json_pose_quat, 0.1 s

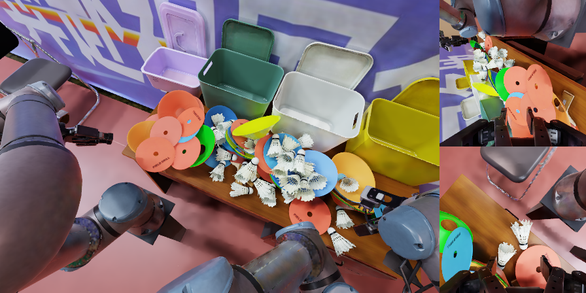R 236 -368 169, -2 -1 -100, -64 77 1, 70. L 146 469 225, 53 -70 -49, -8 53 -84, 34. Camera -13 8 804, 43 18 -88, 41 -91 1
{"right": {"position": [0.236, -0.368, 0.169], "rotation": [0.011, 0.342, -0.940, 0.001], "gripper": 0.070}, "left": {"position": [0.146, 0.469, 0.225], "rotation": [0.223, -0.165, 0.846, -0.455], "gripper": 0.034}}

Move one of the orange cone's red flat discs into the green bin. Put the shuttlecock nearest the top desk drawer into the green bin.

{"right": {"position": [0.215, -0.368, 0.134], "rotation": [0.048, 0.383, -0.922, 0.001]}, "left": {"position": [0.094, 0.477, 0.155], "rotation": [0.224, -0.204, 0.765, -0.569]}}
